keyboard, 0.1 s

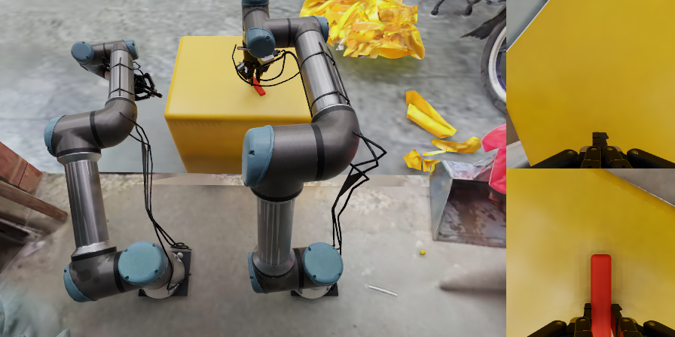R 14 801 790, 0 100 0, -88 0 -47, 23. L -382 958 856, 90 30 -32, 43 -52 74, 1. Camera 1261, 1 88 47, 100 -1 0

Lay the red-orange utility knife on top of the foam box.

R> z36 L> x1
